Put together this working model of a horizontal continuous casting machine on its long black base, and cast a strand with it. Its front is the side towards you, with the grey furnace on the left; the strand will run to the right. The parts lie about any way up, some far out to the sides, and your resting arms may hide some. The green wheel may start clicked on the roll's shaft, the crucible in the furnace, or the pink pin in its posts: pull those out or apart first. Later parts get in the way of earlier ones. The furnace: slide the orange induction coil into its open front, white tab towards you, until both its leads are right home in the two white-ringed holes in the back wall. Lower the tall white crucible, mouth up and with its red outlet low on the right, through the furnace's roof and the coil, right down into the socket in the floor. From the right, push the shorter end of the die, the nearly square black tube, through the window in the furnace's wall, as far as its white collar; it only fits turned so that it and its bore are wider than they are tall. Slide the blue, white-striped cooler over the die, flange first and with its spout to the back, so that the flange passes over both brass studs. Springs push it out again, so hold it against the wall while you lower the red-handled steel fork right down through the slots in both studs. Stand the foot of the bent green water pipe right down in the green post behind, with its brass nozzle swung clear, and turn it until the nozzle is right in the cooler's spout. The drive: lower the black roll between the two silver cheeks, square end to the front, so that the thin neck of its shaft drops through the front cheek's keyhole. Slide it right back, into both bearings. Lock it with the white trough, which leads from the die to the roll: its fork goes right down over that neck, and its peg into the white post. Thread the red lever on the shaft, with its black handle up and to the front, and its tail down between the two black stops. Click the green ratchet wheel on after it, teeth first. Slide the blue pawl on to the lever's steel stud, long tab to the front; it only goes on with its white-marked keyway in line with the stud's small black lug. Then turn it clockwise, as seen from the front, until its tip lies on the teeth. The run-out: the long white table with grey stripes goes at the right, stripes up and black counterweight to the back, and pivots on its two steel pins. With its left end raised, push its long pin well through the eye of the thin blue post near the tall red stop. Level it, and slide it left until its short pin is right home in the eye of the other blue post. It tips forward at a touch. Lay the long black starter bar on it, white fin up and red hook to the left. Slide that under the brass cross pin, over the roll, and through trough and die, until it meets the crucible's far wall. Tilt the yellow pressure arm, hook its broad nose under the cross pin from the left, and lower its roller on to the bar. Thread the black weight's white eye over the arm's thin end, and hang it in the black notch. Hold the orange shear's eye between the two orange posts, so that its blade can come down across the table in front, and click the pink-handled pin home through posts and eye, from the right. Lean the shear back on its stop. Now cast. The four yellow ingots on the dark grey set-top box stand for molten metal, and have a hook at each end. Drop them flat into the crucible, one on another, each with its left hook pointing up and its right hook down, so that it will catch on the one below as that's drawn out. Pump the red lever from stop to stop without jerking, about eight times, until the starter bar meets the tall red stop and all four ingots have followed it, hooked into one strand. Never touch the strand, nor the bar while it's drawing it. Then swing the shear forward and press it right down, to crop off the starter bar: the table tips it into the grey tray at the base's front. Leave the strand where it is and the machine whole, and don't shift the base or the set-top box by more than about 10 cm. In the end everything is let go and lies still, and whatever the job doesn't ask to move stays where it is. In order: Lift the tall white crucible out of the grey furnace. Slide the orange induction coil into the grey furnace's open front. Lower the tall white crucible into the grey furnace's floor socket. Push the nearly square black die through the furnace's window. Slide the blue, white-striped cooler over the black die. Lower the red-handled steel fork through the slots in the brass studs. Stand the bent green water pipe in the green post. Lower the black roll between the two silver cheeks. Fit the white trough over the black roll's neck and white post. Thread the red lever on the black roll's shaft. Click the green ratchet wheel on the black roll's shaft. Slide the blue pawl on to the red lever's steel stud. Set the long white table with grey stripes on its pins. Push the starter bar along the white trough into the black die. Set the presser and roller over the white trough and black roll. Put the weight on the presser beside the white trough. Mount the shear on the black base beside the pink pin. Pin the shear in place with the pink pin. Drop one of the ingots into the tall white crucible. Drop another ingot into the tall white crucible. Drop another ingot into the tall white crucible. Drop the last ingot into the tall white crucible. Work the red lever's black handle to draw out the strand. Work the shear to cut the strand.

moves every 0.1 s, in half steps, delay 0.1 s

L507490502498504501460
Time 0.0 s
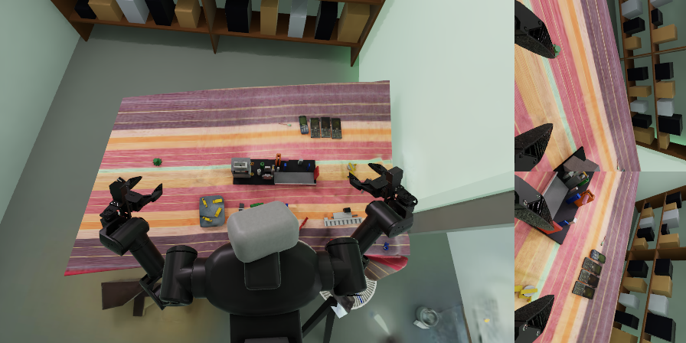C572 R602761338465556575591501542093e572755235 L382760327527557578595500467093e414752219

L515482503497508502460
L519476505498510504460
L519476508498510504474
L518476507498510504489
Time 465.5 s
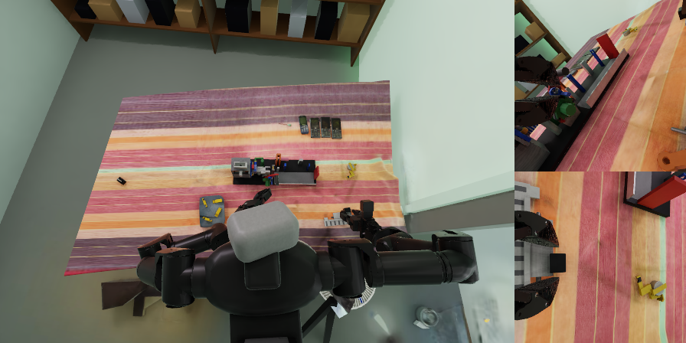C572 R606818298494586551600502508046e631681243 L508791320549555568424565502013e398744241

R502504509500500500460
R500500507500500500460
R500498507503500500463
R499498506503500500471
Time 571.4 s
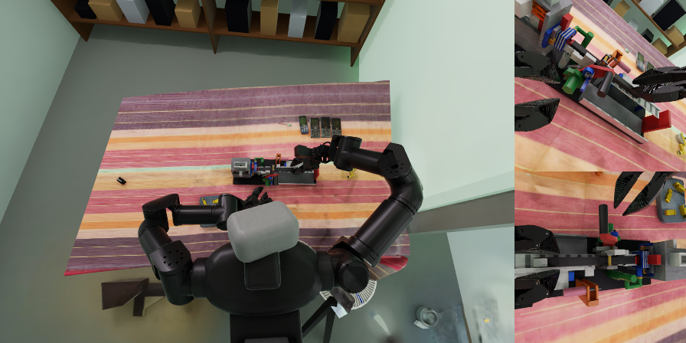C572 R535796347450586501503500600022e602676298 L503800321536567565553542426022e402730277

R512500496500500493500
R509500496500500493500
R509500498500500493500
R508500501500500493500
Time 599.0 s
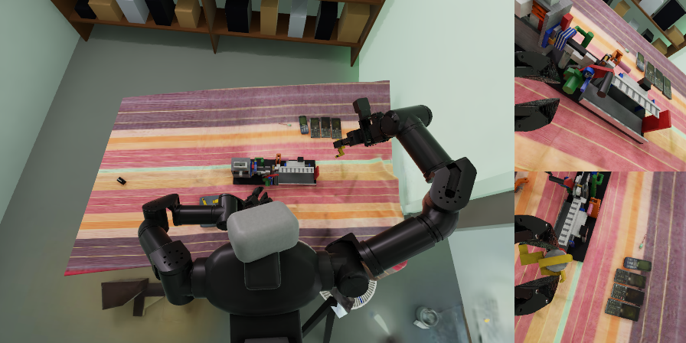C572 R577753359475595517594520528039e613661282 L503800321536567565553542426022e402730277

R259516447479484536490e453524561
R268510430475486537490e452530559
R283502416471488535490e453536554
R307494411470490530490e455540547
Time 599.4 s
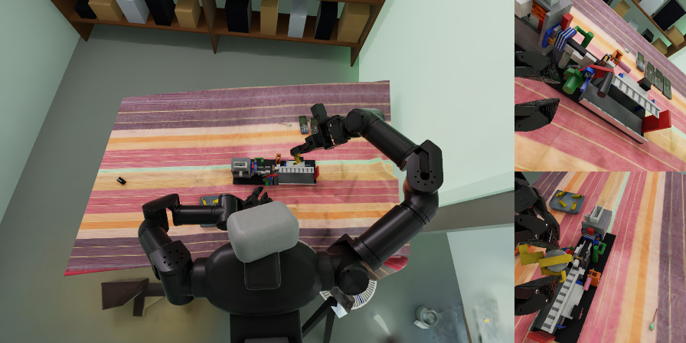C572 R529754349450587500582548531039e604665294 L503800321536567565553542426022e402730277

R332486414472492526490e459540539
R363482423475494524490e466534531
R403486438481494517490e476526521
R445492461487496510490e484518512
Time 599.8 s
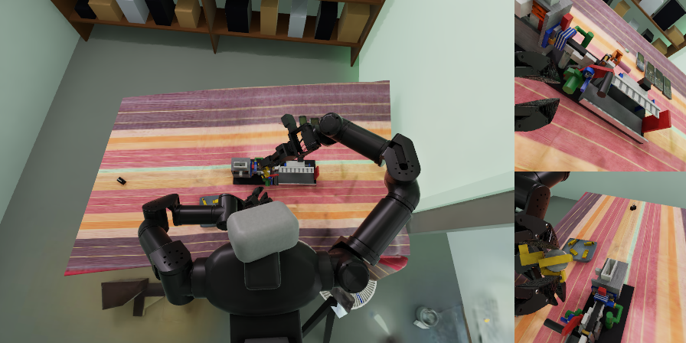C572 R497751333436574482570567524039e597672301 L503800321536567565553542426022e402730277

R478498484495500504490e494508505
R495500496
hold
hold
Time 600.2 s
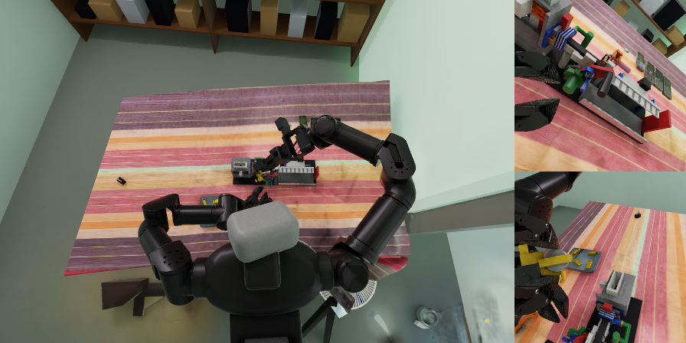C572 R492750329434572479568570522039e595674302 L503800321536567565553542426022e402730276

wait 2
L495490496500504493500
L491478494499506486500
L482474493499506486500
L485476494499506486500
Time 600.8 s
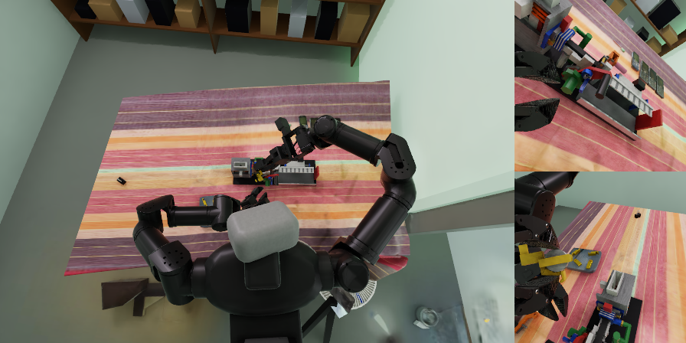C572 R492750329434572479568570522039e595673302 L503797320543565563553538425022e397727274

L485476494499508486500
L482476493498508484500
L482474493498506484500
L484476495499506486500
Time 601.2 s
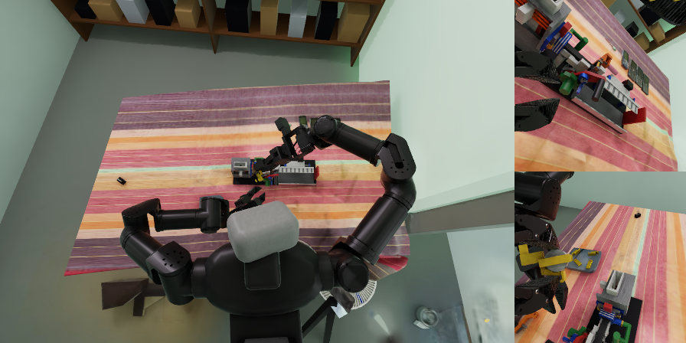C572 R492750329434572479568570522039e595673302 L500792319554560559553531421022e388722269

L485476494499506486500
L482476493499506486500
L482476493498506484500
L482478493498506484500
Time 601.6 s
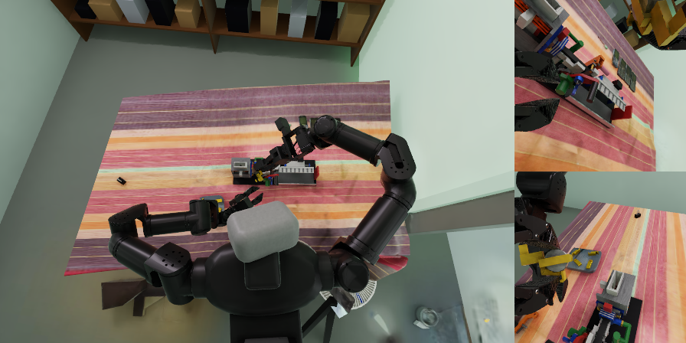C572 R492750329434572479568570522039e595673302 L498786317563553556552524418022e381716264

L482480493499506486500
L482482493499506486500
L482480493498506484500
L481482495498504487500
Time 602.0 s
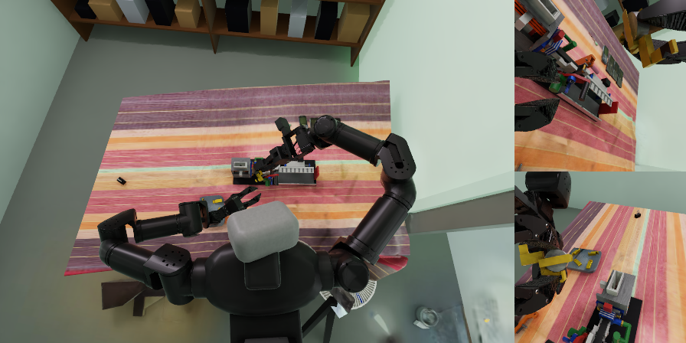C572 R492750329434572479568570522039e595673302 L496780316573545552550517415022e376712258

L481482495499504486500
L482480493501504484500
L481482495499504486500
L482480493499504486500
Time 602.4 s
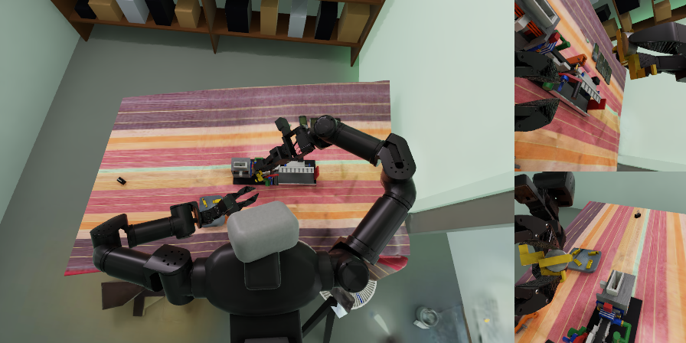C572 R492750329434572479568570522039e595673302 L494775314579537549548511413022e373709253

L488490497501500492500e494500479
L486492495504500492500e495502481
L486480495505500486500
L482480496503498485500
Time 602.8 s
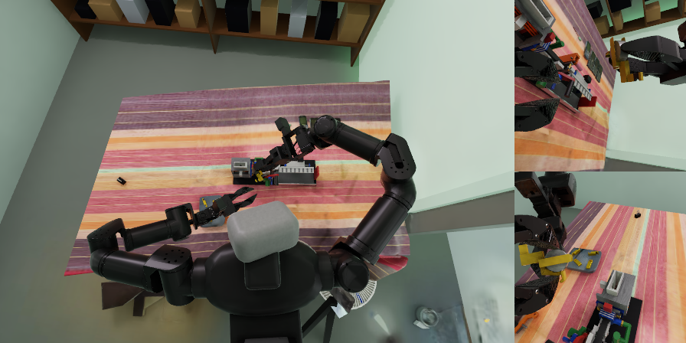C572 R492750329434572479568570522039e595673302 L492771313583528548548508413022e372708250

L484482492503498485500
L490492493502500493500
L488492494504498492500
L488480494506498485500
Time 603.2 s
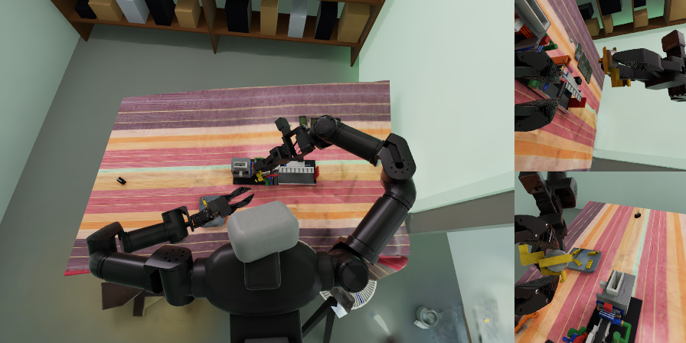C572 R492750329434572479568570522039e595673302 L490767312585519550549506413022e372708248

L484482492506498485500
L486482491505498486500
L487480492506498485500
L487480492506498485500
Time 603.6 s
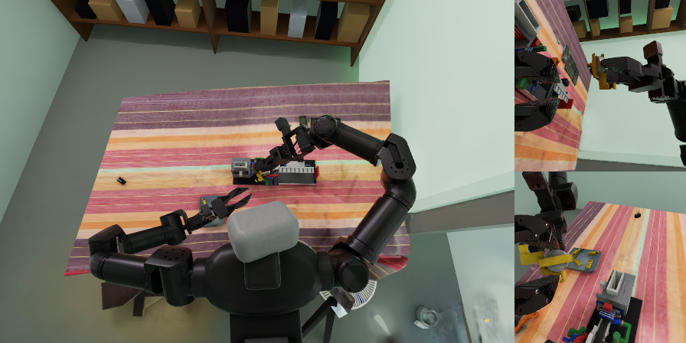C572 R492750329434572479568570522039e595673302 L487761311586507551551504414022e372710246

L487482492505498484500
L486482491505498484500
L488482491506496485500
L488480491506496485500
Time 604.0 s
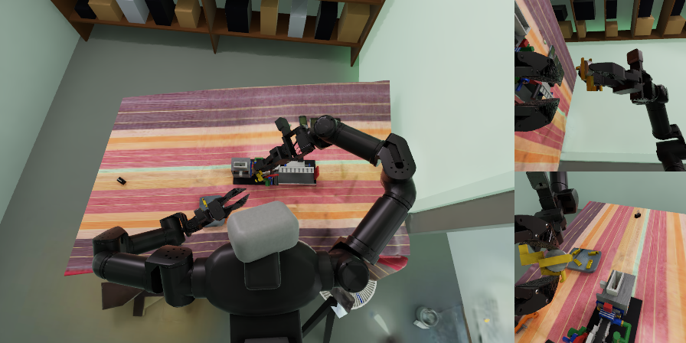C572 R492750329434572479568570522039e595673302 L484756310585494553553502415022e373712246

L488478491506498485500
L488478494506498485500
L500478503506498488500
L510480510504498489500
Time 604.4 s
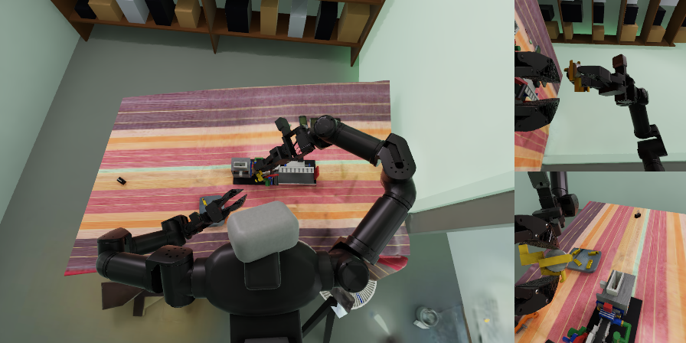C572 R492750329434572479568570522039e595673302 L482751309582482554555500416022e375716246

L514476512504498489500e512522499
L514476512504500489500e512522499
L509484508502500493500
L502494506
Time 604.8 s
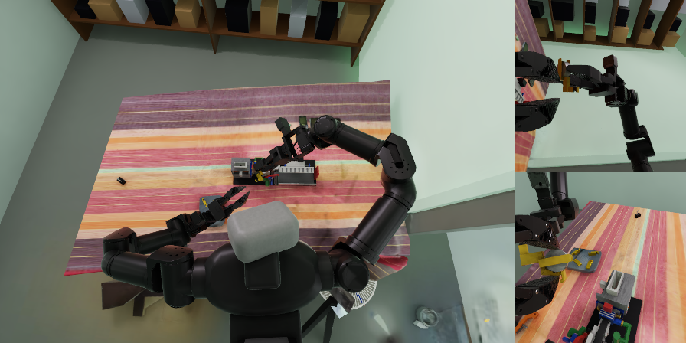C572 R492750329434572479568570522039e595673302 L485747310581475553555499416022e377719247

hold
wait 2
L509496508
L520494513
L524488515
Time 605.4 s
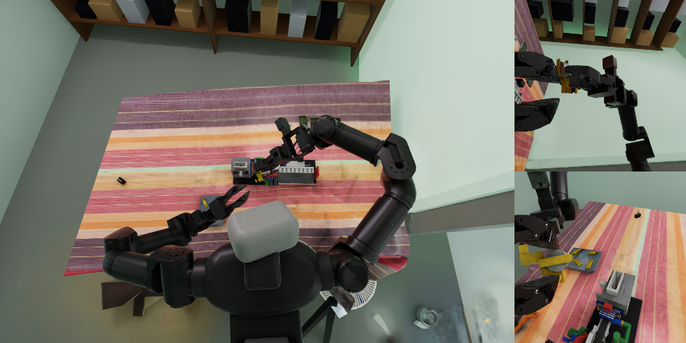C572 R492750329434572479568570522039e595673302 L486747312581475554555498417022e377720247

L521488514
L518490514500498500500
L518490514
L514490509
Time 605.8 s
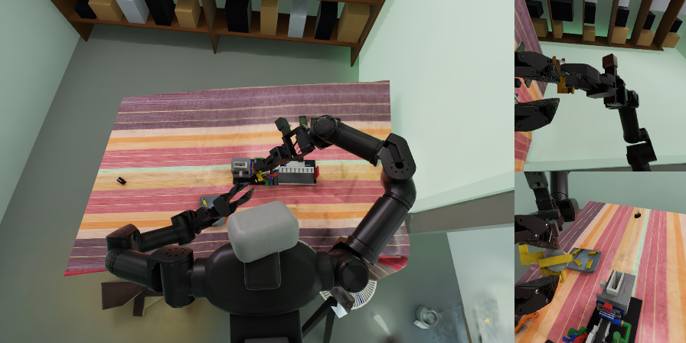C572 R492750329434572479568570522039e595673302 L490745314580475554556498417022e378721249

L512492509
L512494509
L512492509
L512492509
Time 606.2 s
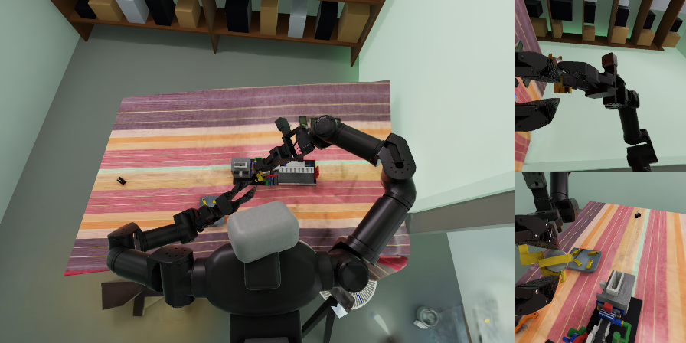C572 R492750329434572479568570522039e595673302 L493745316580475554556498417022e379722250

L510494507
L510494507
L508494507
L506494505
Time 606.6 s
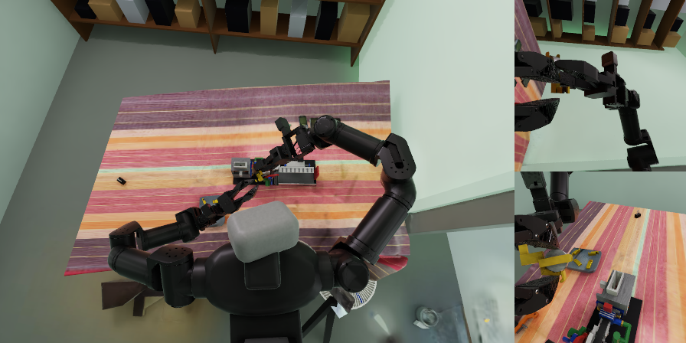C572 R492750329434572479568570522039e595673302 L494744317580475554556498417022e380723251

L508494507
L508494507
L508494507
L509496506
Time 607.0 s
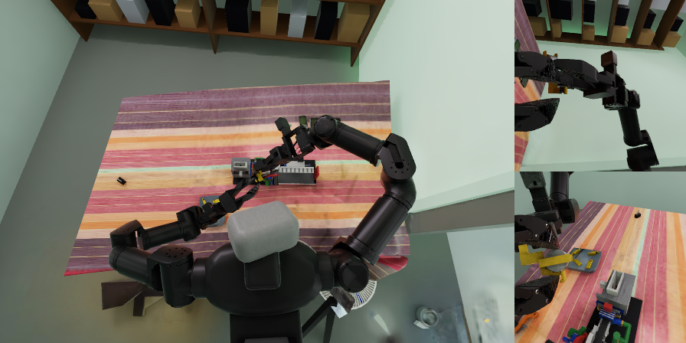C572 R492750329434572479568570522039e595673302 L496743318580475554556498417022e380723252

L509494506
L508494507
L509494508
L508494507
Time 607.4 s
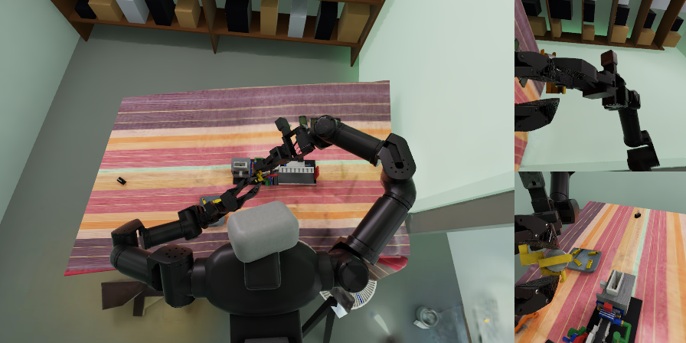C572 R492750329434572479568570522039e595673302 L497743319580475554556498417022e381724253

L502496503500500500478
L501496502500500500478
L500498500500500500485
L500498500500500500490
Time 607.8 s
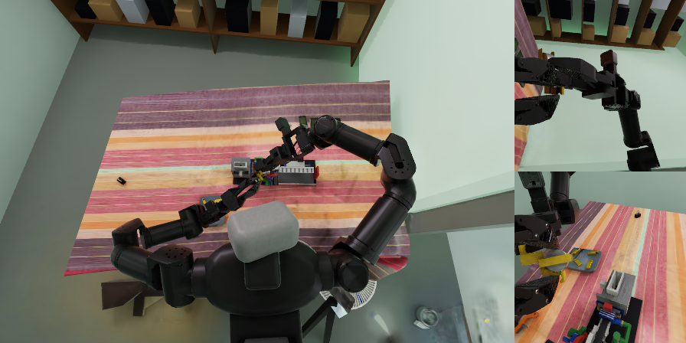C572 R492750329434572479568570522039e595673302 L498743320580475554556498417011e381724253

L500498500500500500490
L500498500500500500490
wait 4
R500502500500500500514
R500502500500500500511
R500502500500500500509
hold
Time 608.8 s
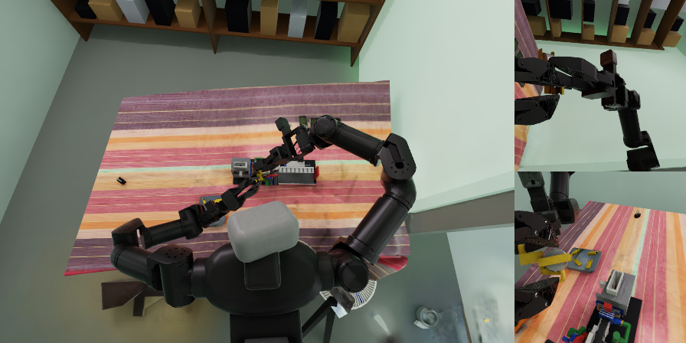C572 R493750330434572479568570522047e595673302 L498742320580475554556498417011e381724253

hold
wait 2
R508492504
R516482505
R520476510
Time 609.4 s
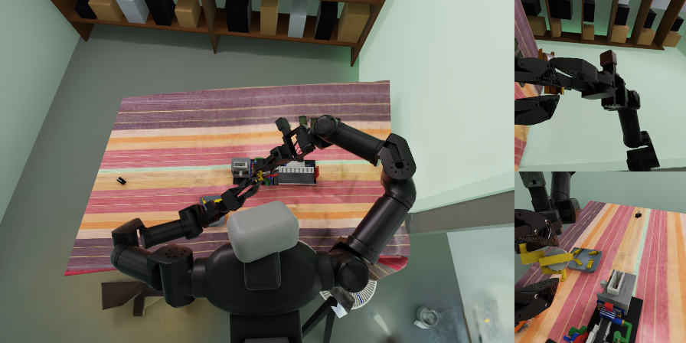C572 R493750329434572478568570522048e595673302 L498742320580475554556498417011e381724253

R521476511
R516482508
R517482509
R520480507
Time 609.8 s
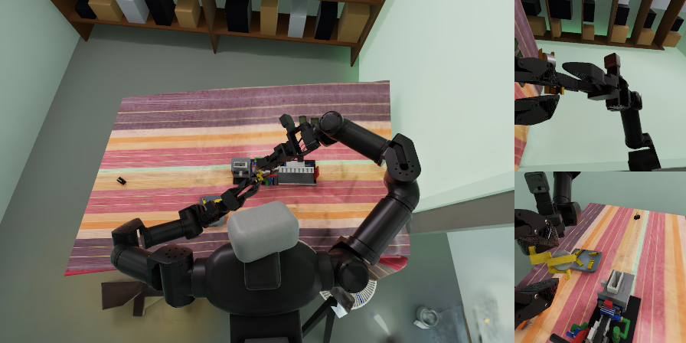C572 R497746331433571478568570522048e597672301 L498742320580475554556498417011e381724253

R521476511
R523476510
R523478510
R523478510
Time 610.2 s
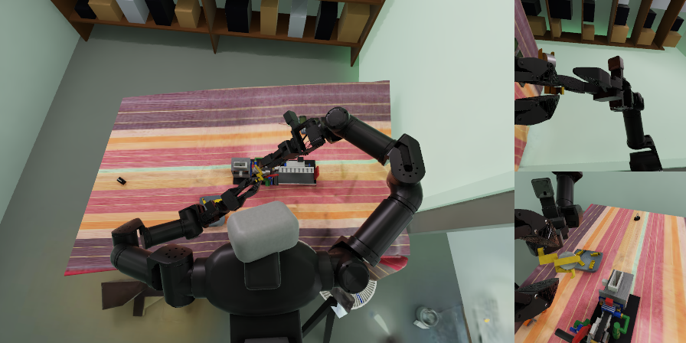C572 R500741332433571478568570522048e598670300 L498742320580475554556498417011e381724253

R523476510
R517482509
R508492507
R504498502e496490501
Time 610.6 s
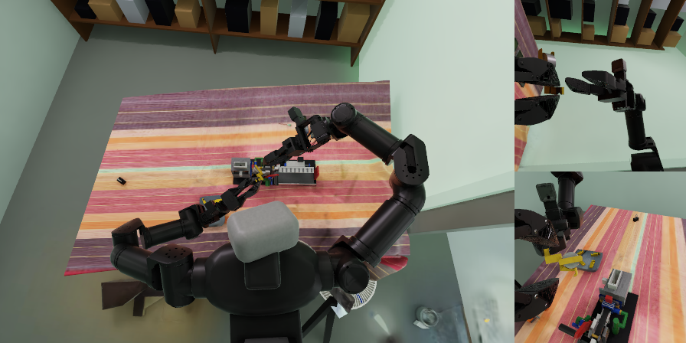C572 R504738333433572479568570522048e599668299 L498742320580475554556498417011e381724253

Re496490501
hold
hold
hold
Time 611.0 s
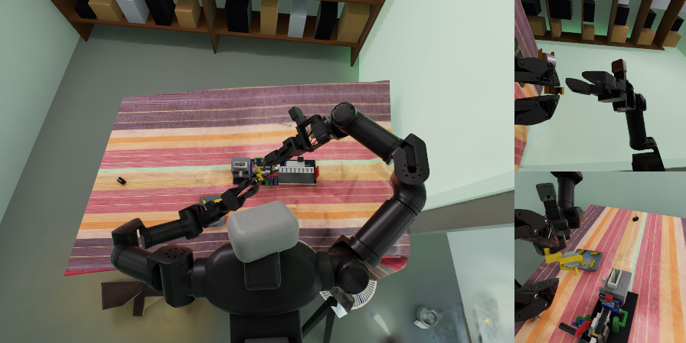C572 R504738333434572479568570522048e599667298 L498742320580475554556498417011e381724253

R510504500503500500500
R520512497506502501500
R525514496508504501500
R524514492508502501500
R524512492508502504500
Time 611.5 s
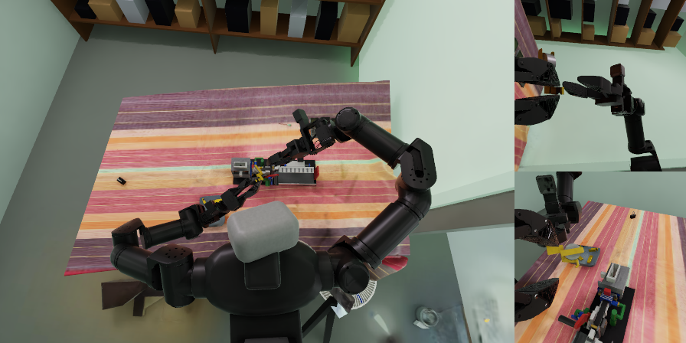C572 R508740333433573483569568524048e604668295 L498742320580475554556498417011e381724253

R524512495508502504500
R516510495
R514508495504502502500
R519512495507504502500
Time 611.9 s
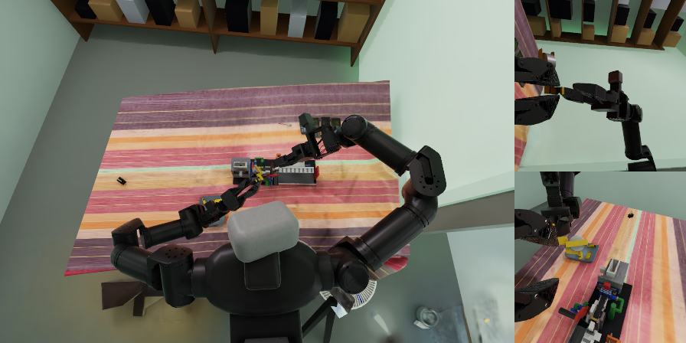C572 R512743332432572488568568527048e609671290 L498742320580475554556498417011e381724253

R525514493508504501500
R524514492508502501500
R524512492507502502500
R525514493507502502500
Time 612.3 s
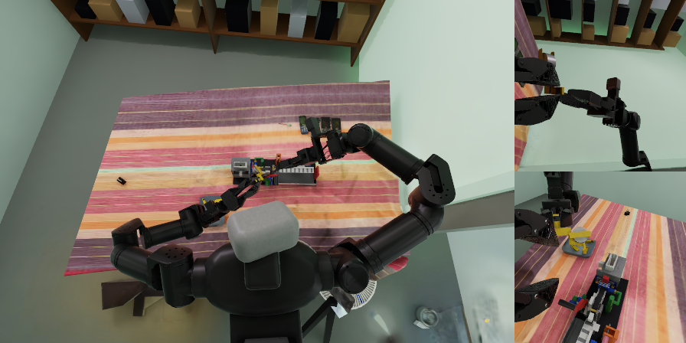C572 R517746331431572494568567530048e614673285 L498742320580475554556498417011e381724253

R524514495507504502500
R519510495507504502500
R518510494507502502500 L502492506496498498490
R521512494507502502500 L502484513493496498490
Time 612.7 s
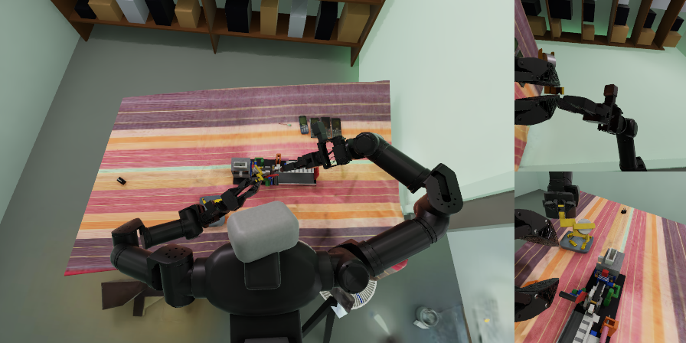C572 R522748331430572499568566532048e619675279 L498742320580475555556497417011e381724253

R525516493507502502500 L505476514492498496490
R525516493508504501500 L504474515494498495490
R524514495508504501500 L505474514495498496490
R525514493507502502500 L505476516493498498490
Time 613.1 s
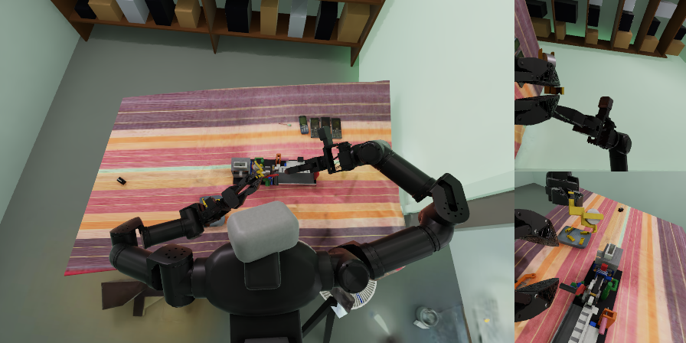C572 R526751330430571505568565535048e623678272 L499739323578476558558491419011e381723254

R525514493507502502500 L505474516494498495490
R519512495506504501500 L504478512495498496490
R518512494506504501500 L505484514495498496490
R524516495507502502500 L506486521494496495490
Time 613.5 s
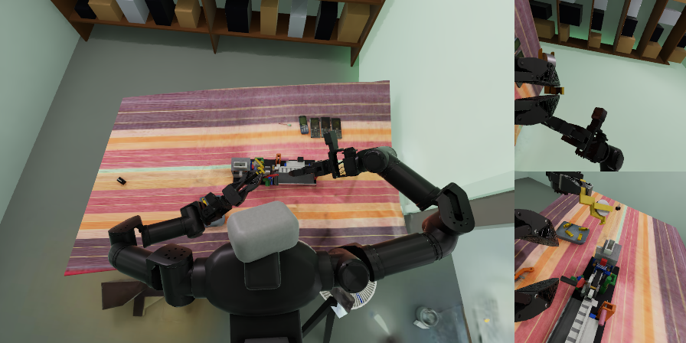C572 R531754329429570510568564537048e626680266 L499736326576478561559486420011e380722255

R527518492507502502500 L507490525492496496490
R527518492506504501500 L509488521492498496490
R524516492506504501500 L507486522494498495490
R525516493507504502500 L509486521492498493490
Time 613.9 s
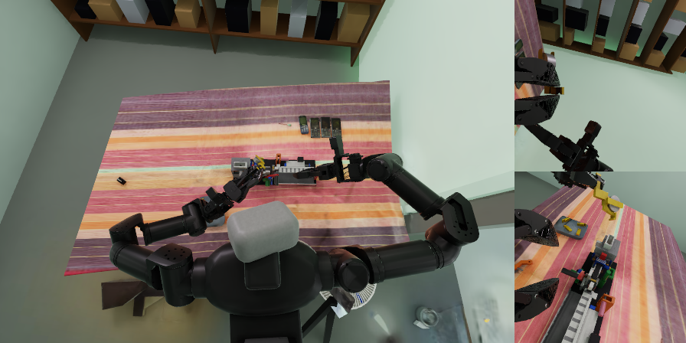C572 R536757329429568515568562540048e628682260 L500734331574480564561479423011e381722256

R524516492507504502500 L508488524492496496490
R520514493506502501500 L508488517495498496490
R510508493 L507492520491498494490e507512500
R503504498 L508498524484494492490e510516500
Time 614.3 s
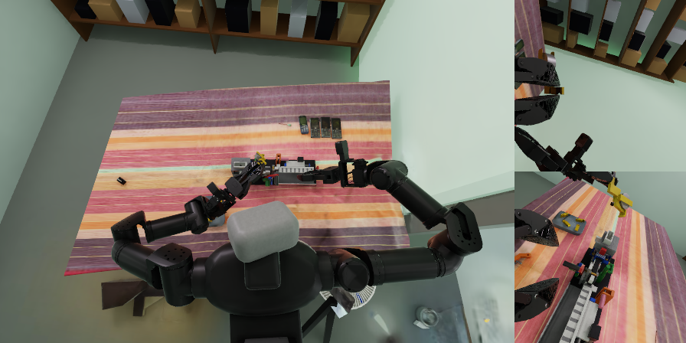C572 R540759328428567519568561542048e629683254 L501733335572482567562473426011e382723258

L509498526483494491490
L510498520486496491490
L508508517486494491490
L505516514483494491490
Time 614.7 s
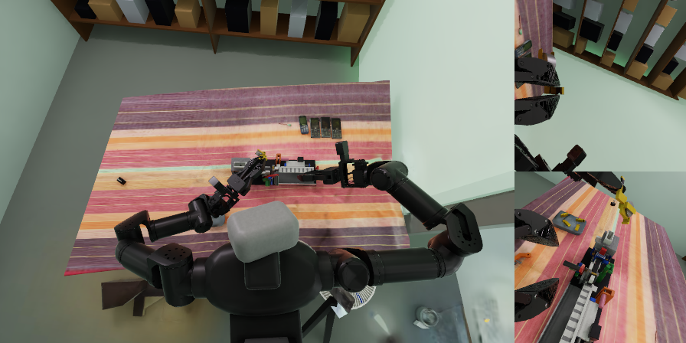C572 R540759327428567519568561542048e629683253 L502735340568486572563461433011e385725259

L504522512480492490490
L503516508487494492490
L506514505488496491490
L503522508484494492490
